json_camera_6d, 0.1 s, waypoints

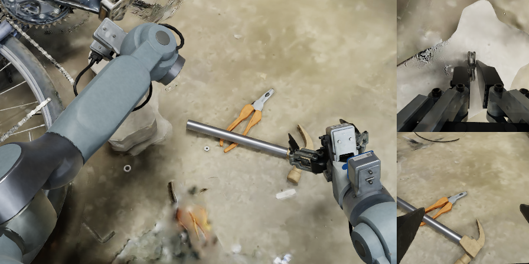R 221 -9 1027, -19 -54 82, 96 -27 5, 101. L -182 -136 1187, -33 0 94, 53 -82 19, 10. Camera 1188, 0 -34 -94
{"right": {"position": [0.221, -0.009, 1.027], "rotation": [-0.190, -0.796, -0.574, 0.963, -0.265, 0.049], "gripper": 0.101}, "left": {"position": [-0.182, -0.136, 1.187], "rotation": [-0.776, -0.568, -0.274, 0.534, -0.823, 0.193], "gripper": 0.010}}

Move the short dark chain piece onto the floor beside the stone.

{"right": {"position": [0.221, -0.009, 1.027], "rotation": [-0.190, -0.796, -0.574, 0.963, -0.265, 0.049], "gripper": 0.101}, "left": {"position": [-0.183, -0.135, 1.187], "rotation": [-0.778, -0.564, -0.276, 0.530, -0.826, 0.194], "gripper": 0.000}}
